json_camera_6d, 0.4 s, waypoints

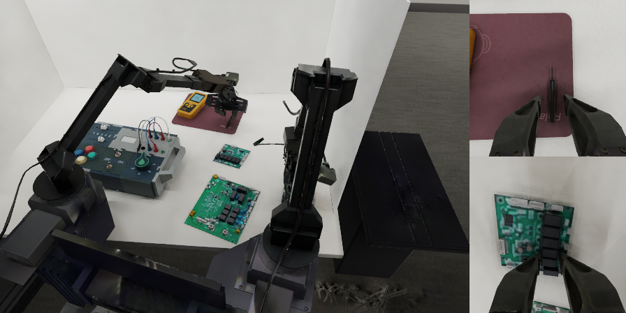R 173 126 989, 6 70 71, -10 72 -69, 23. L -20 -158 1233, 11 34 93, 96 21 -19, 31. Camera 819, 0 -69 -72
{"right": {"position": [0.173, 0.126, 0.989], "rotation": [0.993, 0.026, -0.112, -0.097, 0.717, -0.690], "gripper": 0.023}, "left": {"position": [-0.020, -0.158, 1.233], "rotation": [0.258, -0.916, 0.308, 0.960, 0.208, -0.188], "gripper": 0.031}}

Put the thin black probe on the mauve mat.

{"right": {"position": [0.173, 0.125, 0.991], "rotation": [0.994, 0.022, -0.110, -0.092, 0.718, -0.690], "gripper": 0.008}, "left": {"position": [-0.020, -0.158, 1.233], "rotation": [0.258, -0.916, 0.308, 0.960, 0.208, -0.188], "gripper": 0.031}}
